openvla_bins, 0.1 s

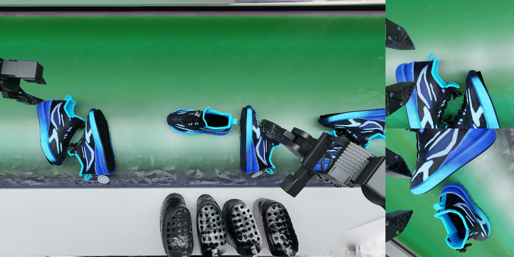R 229 -2 670, -39 -31 87, -71 -50 -50, 53. L -489 -119 676, 0 13 99, -5 99 -13, 53. Camera 850, 0 -13 -99

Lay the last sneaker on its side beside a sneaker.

122 127 129 135 141 123 127 128 128 128 128 128 128 127
